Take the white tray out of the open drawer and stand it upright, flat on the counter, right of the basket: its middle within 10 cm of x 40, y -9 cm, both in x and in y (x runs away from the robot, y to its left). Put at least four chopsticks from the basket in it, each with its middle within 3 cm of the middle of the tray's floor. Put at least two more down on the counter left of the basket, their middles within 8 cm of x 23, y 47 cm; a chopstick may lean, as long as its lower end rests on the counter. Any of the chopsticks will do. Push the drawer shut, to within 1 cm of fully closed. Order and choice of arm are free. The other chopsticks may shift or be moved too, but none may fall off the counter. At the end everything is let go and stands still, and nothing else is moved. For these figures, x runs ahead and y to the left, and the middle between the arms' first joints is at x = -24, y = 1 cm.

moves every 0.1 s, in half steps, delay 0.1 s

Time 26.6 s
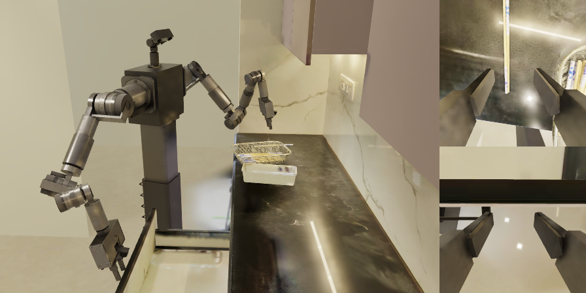C520 R419707515525597499494500400044e363663579 L571662781520598502515499401043e528651818

R532502499
R532500499501500496500
R532500499
R529502498
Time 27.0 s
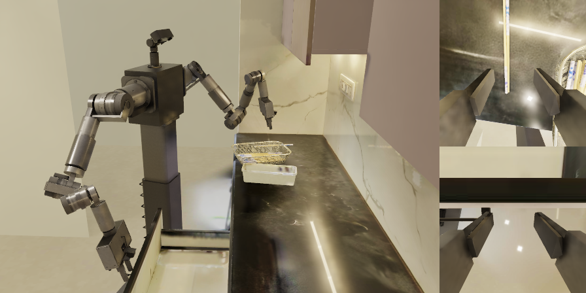C520 R425707515527596499494500400044e366664578 L571662781520598502515499401043e528651818

R523502498499500498500
R523500498499500496500
R525500499
R530500500501500496500
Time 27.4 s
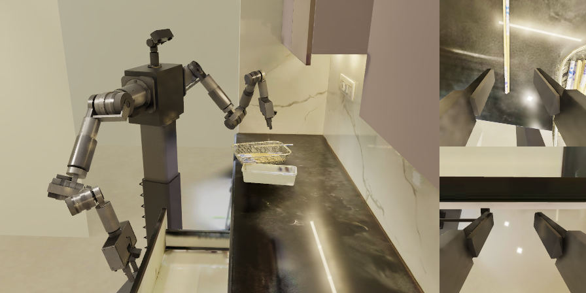C520 R430708514529596498494500400044e370665578 L571662781520598502515499401043e528651818

R532498499
R532500499501500496500
R532500499
R532498499
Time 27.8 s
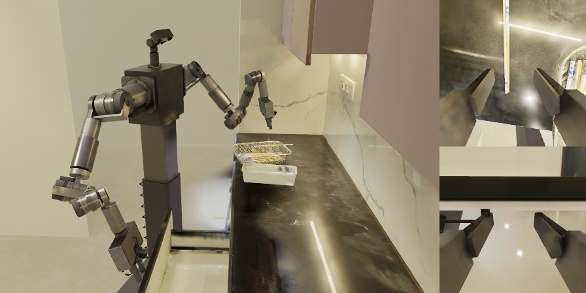C520 R436708514531595498494500400044e373665578 L571662781520598502515499401043e528651818

R523498498501500497500
R523498498
R527500499499500496500
R532500499
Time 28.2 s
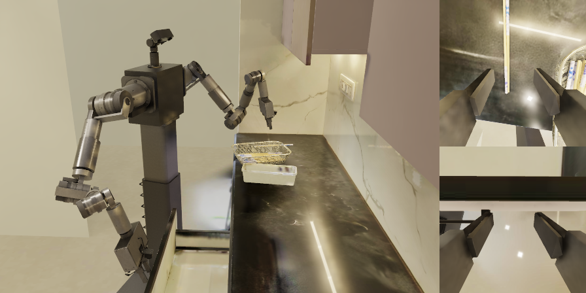C520 R440708514532595499495501400044e376665577 L571662781520598502515499401043e528651818

R530500500501500496500
R532498499
R532500499501500496500
R532498499
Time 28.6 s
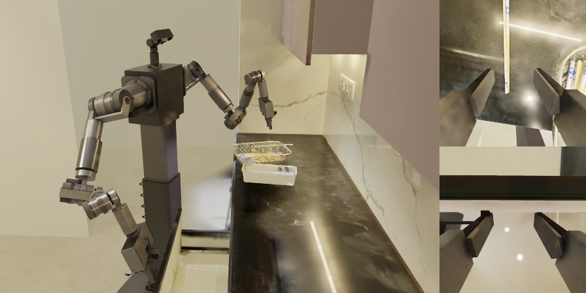C520 R446708513535594498495500400044e380666577 L571662781520598502515499401043e528651818

R521498499
R523498498499500496500
R527500499
R530500500501500496500
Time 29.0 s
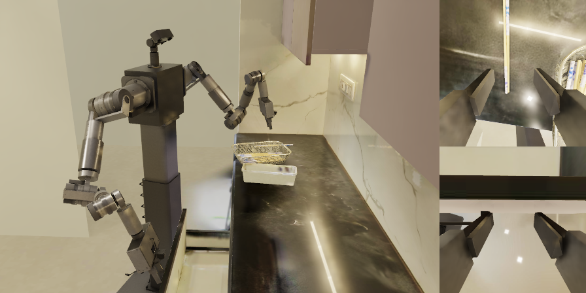C520 R452708513537593498495500400044e384666577 L571662781520598502515499401043e528651818

R532500499
R532500499
R532498499501500496500
R532498499
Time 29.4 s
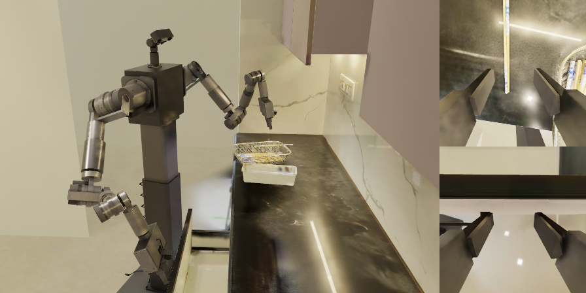C520 R458708513539592498495500400044e388666576 L571662781520598502515499401043e528651818

R522500501
R523498500499500498500
R527500499499500496500
R532500499
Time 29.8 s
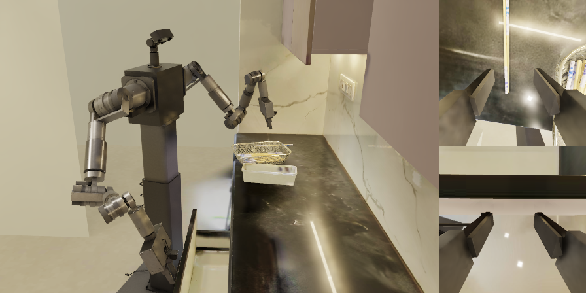C520 R463708512541591498495500400044e391666576 L571662781520598502515499401043e528651818

R530500500501502496500
R532498499
R532498499501500496500
R532498499
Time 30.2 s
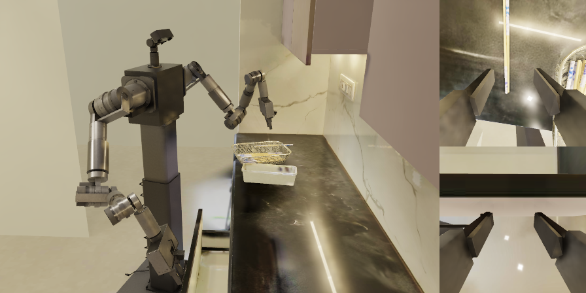C520 R469708512543590498494500400044e395666577 L571662781520598502515499401043e528651818

R521500499
R523498500501500497500
R527498499501500496500
R532500499
